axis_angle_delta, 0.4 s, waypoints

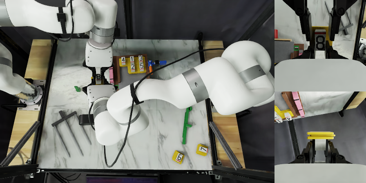R -33 93 315, 81 27 -52, -15 95 27, 31. L 0 104 293, -38 20 -90, -14 95 27, 20. Camera -317 -66 991, 33 1 -94, 1 -100 0

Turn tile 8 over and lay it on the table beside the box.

right position: -3.5 -2.5 1.9; rotation: -0.37 0.93 -0.01 3.6; gripper: 3.2
left position: 0.0 0.0 0.0; gripper: 0.0
